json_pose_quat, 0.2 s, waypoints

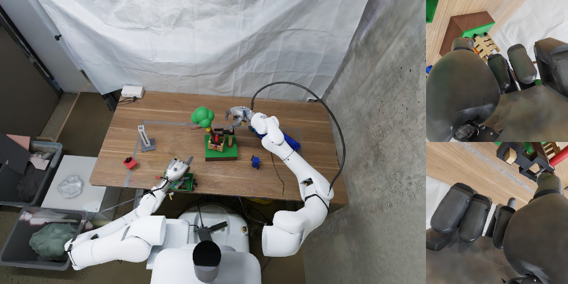R 604 -36 274, -6 33 -94, -99 -16 1, 49, tips -35 -138 236, -32 -198 238, -7 -141 131, 15 -145 126, 32 -145 125. L 423 158 136, 70 -19 -69, 66 -17 73, 36, tips -50 138 238, -48 182 238, -17 134 146, 1 139 144, 16 149 121. Camera -128 5 1299, 51 3 -86, 8 -100 2
{"right": {"position": [0.604, -0.036, 0.274], "rotation": [0.109, -0.749, 0.640, 0.134], "gripper": 0.049, "thumb": [-0.035, -0.138, 0.236], "index": [-0.032, -0.198, 0.238], "middle": [-0.007, -0.141, 0.131], "ring": [0.015, -0.145, 0.126], "little": [0.032, -0.145, 0.125]}, "left": {"position": [0.423, 0.158, 0.136], "rotation": [0.316, 0.728, 0.560, 0.239], "gripper": 0.036, "thumb": [-0.050, 0.138, 0.238], "index": [-0.048, 0.182, 0.238], "middle": [-0.017, 0.134, 0.146], "ring": [0.001, 0.139, 0.144], "little": [0.016, 0.149, 0.121]}}

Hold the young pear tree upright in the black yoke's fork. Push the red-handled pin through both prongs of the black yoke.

{"right": {"position": [0.598, 0.004, 0.284], "rotation": [0.146, -0.738, 0.636, 0.170], "gripper": 0.047, "little": [0.032, -0.144, 0.125]}, "left": {"position": [0.440, 0.138, 0.152], "rotation": [0.332, 0.742, 0.518, 0.266], "gripper": 0.038, "thumb": [-0.050, 0.139, 0.238], "index": [-0.048, 0.181, 0.238]}}
